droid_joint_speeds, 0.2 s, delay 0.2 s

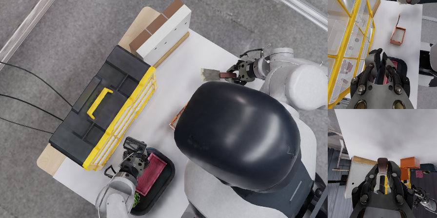R joints -146 -63 109 -113 97 27 -10, 151 -334 77, 52 28 -81, -54 84 -6, 24. L joints 75 -34 -44 -116 58 -32 -20, 273 77 207, 14 -78 -62, -98 -17 -1, 0. Camera 163 116 1601, 8 -13 -99, -85 -53 0

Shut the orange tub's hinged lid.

[0.01, 0.07, -0.14, 0.29, -0.95, -0.84, 1.43, 1.00, 0.00, 0.00, 0.00, 0.00, 0.00, 0.00, 0.00, 1.00]
